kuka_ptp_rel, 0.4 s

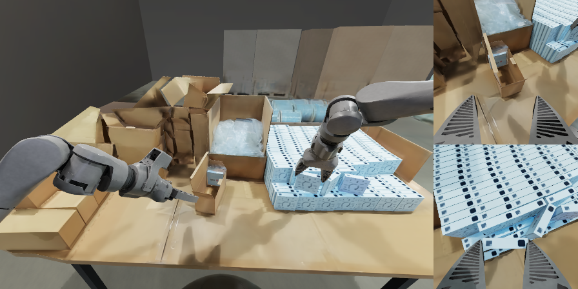R joints 56 -60 -144 -109 155 -15 -54, 430 -339 183, 36 -15 -92, -37 -93 1, 88. L joints 69 55 -6 -138 -94 76 29, 331 156 189, 56 -37 -74, -55 -83 0, 118. Base. Camera -118 24 649, 86 2 -51, 2 -100 0

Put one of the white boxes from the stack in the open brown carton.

R: PTP_REL {A1 5.33, A2 3.50, A3 -1.39, A4 -2.89, A5 -2.57, A6 -9.87, A7 6.71}
R: GRIP(82.4)
